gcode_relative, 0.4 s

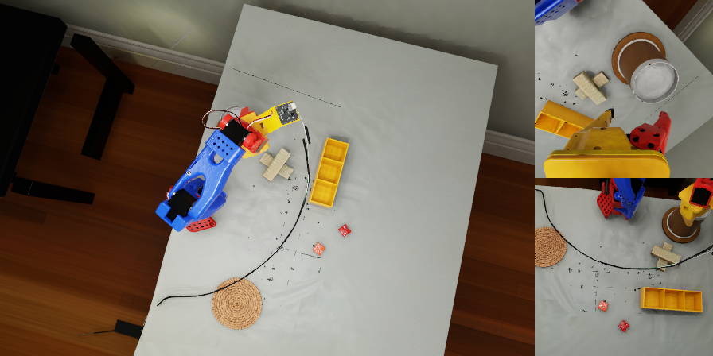R 69 162 130, 11 24 -97, -60 79 13, 57. Camera 136 -7 800, -4 13 -99, 97 26 0

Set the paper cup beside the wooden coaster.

G91 G1 X-15.5 Y12.5 Z4.3 A-3.2 B-7.9 C34.3 S73.3
